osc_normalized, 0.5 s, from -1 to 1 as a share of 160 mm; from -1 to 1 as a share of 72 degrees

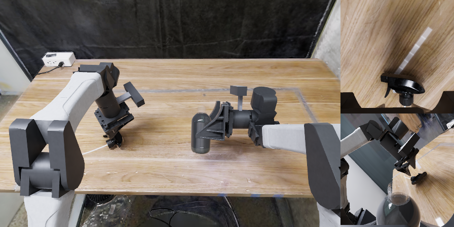R 424 -57 128, 4 100 -2, 79 -4 -61, 56. L 482 247 66, 16 -5 -99, -82 -56 -11, 45. Camera 34 19 634, 68 2 -73, 1 -100 -2

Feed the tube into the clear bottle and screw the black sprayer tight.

[0.112, 0.043, -0.222, -0.002, -0.372, 0.002, 0.58, 0.007, -0.012, -0.175, 0.007, 0.057, -0.002, -0.25]
